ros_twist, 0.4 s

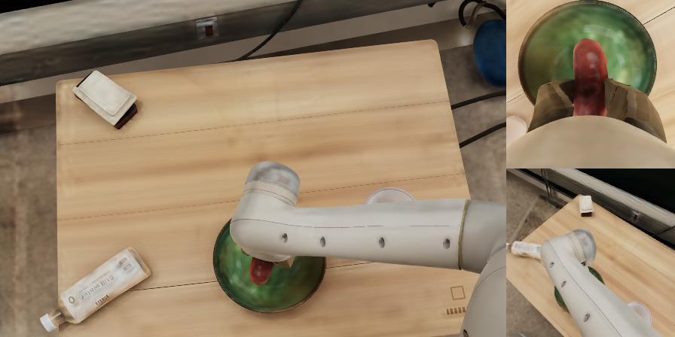R 450 -8 96, -1 0 -100, 50 87 0, 47. Camera 154 54 1334, 34 -4 -94, -12 -99 0

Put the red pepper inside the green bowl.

twist: {linear: {x: -0.002, y: 0.000, z: 0.001}, angular: {x: 0.00, y: -0.01, z: 0.00}}
gripper: {position: 0.005}
